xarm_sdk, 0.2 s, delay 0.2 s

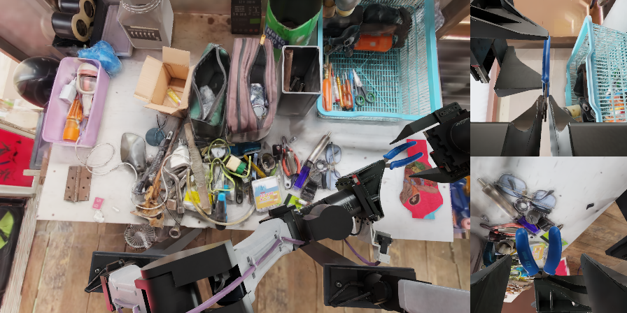R 300 -311 217, -3 0 -100, -89 -45 2, 74. L 275 -256 209, 46 -89 1, 1 0 -100, 6. Camera 197 41 706, 18 2 -98, 5 -100 -2
right.set_servo_cartesian([300.5, -310.7, 217.2, 178.8, 0.9, -63.3])
right.set_gripper_position(725)
left.set_servo_cartesian([275.1, -255.8, 208.6, -89.6, 0.3, -152.7])
left.set_gripper_position(54)

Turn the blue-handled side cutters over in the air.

right.set_servo_cartesian([306.2, -308.6, 218.3, 178.8, 0.8, -62.9])
right.set_gripper_position(316)
left.set_servo_cartesian([275.0, -256.8, 212.3, -89.0, 0.2, -152.6])
left.set_gripper_position(0)
